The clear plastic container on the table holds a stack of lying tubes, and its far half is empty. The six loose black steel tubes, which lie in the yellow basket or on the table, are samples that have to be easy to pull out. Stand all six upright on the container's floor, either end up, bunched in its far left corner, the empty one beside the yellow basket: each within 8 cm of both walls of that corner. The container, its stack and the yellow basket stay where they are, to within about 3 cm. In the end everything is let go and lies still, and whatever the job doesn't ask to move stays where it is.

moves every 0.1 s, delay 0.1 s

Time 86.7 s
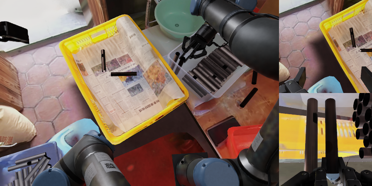C568 R555657358438550440569500428021 L417584321495588548600502505087

R501500499500500500506
R501500499500500500506
hold
hold
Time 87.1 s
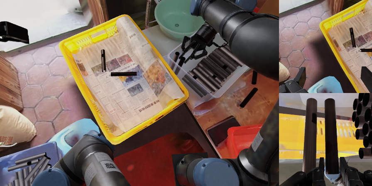C568 R555657358438550440569500428027 L417584321495588548600502505087

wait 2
R503492502
R505485504
R507465505
R507451505501500500500
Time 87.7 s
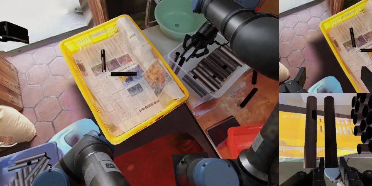C568 R556652359438550440569500428027 L417584321495588548600502505087

R520448492506500495500
R532457480510500490500
R542478468516500484500
R544495467518500481500
